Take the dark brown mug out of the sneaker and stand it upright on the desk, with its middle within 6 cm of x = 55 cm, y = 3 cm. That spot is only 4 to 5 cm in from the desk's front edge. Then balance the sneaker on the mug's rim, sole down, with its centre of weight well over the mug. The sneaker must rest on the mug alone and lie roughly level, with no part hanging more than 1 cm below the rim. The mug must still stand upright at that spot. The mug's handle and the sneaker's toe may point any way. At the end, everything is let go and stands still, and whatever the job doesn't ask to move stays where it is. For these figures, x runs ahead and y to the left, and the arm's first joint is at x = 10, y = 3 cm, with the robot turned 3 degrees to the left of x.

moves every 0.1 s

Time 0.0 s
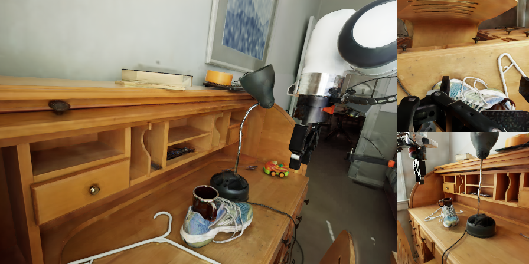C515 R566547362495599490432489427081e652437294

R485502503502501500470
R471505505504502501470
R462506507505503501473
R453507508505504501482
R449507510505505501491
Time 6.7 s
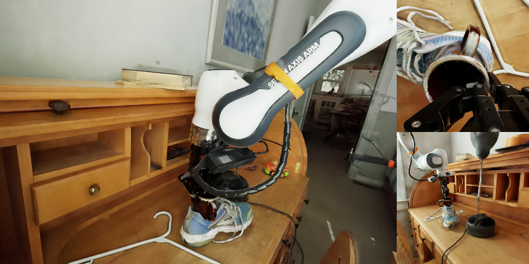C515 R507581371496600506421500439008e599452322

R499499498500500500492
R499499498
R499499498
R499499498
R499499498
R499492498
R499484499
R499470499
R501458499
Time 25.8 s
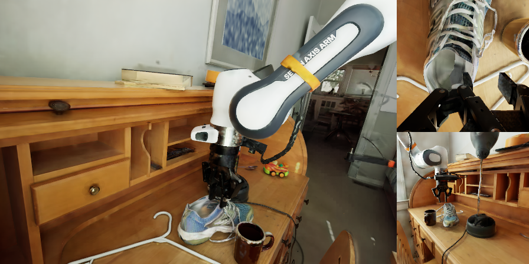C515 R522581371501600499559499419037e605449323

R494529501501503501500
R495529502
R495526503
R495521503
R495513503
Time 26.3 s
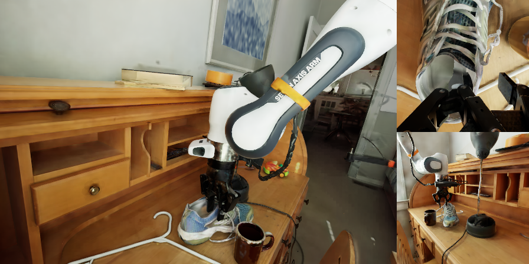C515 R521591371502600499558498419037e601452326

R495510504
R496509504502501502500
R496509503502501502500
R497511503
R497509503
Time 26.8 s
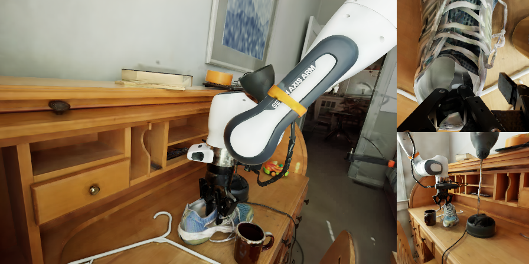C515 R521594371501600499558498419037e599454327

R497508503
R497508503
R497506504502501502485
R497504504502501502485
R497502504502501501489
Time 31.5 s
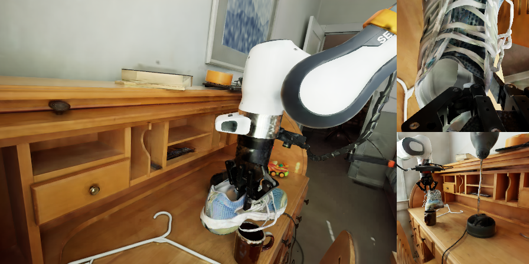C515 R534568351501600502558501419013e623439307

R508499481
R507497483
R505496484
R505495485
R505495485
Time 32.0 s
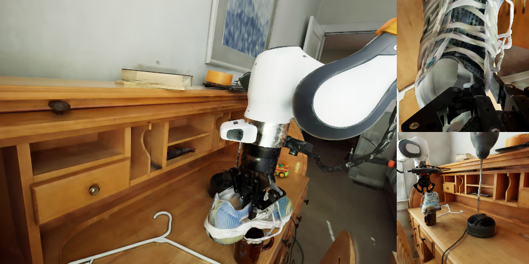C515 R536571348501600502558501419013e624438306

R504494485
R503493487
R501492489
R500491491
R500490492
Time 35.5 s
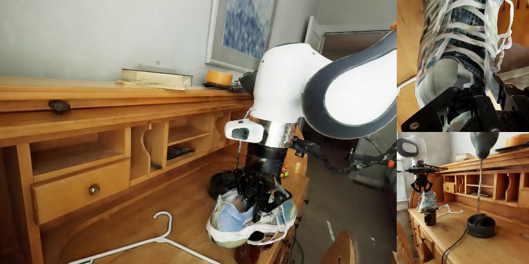C515 R537570344500600500558500418013e626438304

R499508500
R499510501
R498509501
R497510502
R497510502
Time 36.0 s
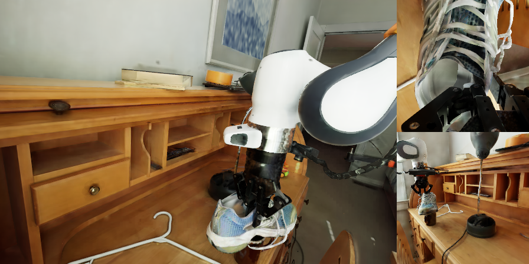C515 R538573344501600499558499418013e625438305

R498509502
R498510502
R498511502
R498512501
R500500500500500500490
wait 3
R500500500500500500524
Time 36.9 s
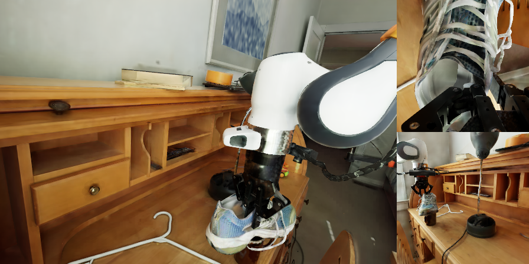C515 R538573344501600499558499418013e624438306

R500500500500500500524
R500500500500500500524
R502501499500500500516
R503502499500500499508
R503502499
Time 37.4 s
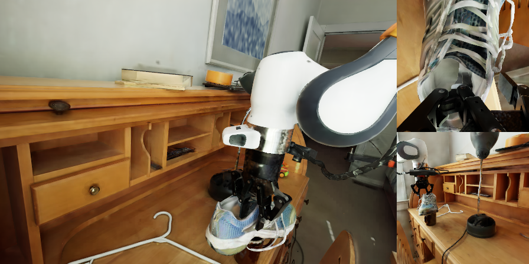C515 R537573344501600499558499418038e624438306

R502502499
R502502499
R501502500
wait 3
R500493500
R500486500
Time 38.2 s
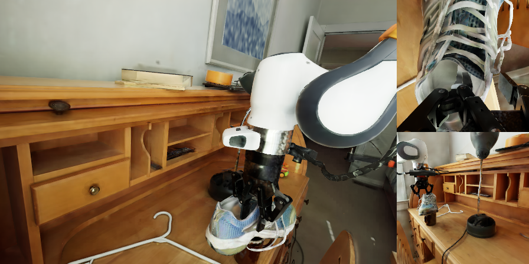C515 R538573344501600499558498418038e624438305

R500470500
R500455500
R500441500
R500433499
R501437498
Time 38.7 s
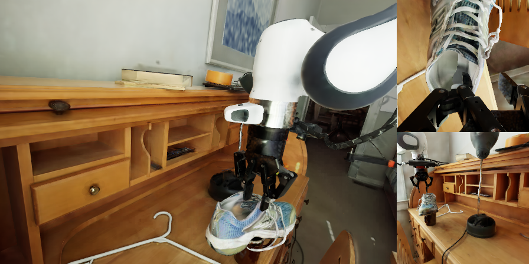C515 R537559345502600500558498418038e631437301

R501444498
R501463497
R500480497
R500491497
R500496497
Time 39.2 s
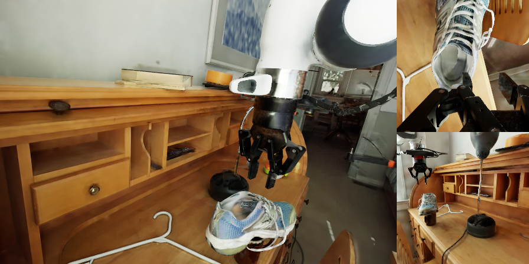C515 R538548345502600501558500418038e637436298

R499497498
R499497498
R499497498
R499497499
R499497499
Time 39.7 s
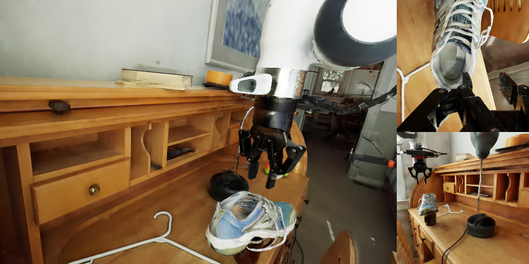C515 R538548344501600499557499418038e637436298

R499497499
R500498499
hold
hold
hold
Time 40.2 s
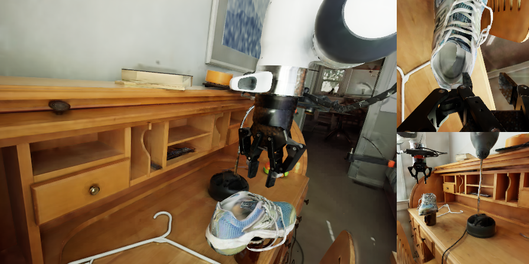C515 R538547344501600499558499418038e637436298

hold
hold
hold
hold
hold
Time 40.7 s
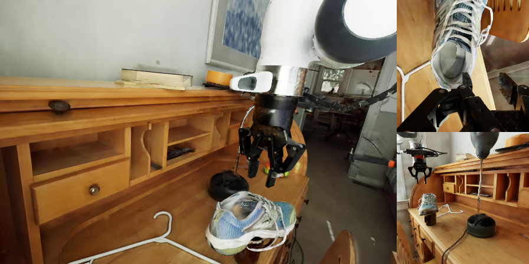C515 R538547344501600499558499418038e637436298

hold
hold
hold
hold
hold
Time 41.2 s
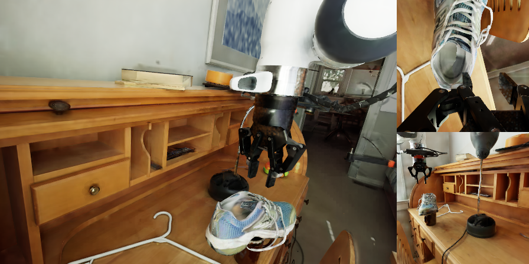C515 R538547344501600499558499418038e637436298

done
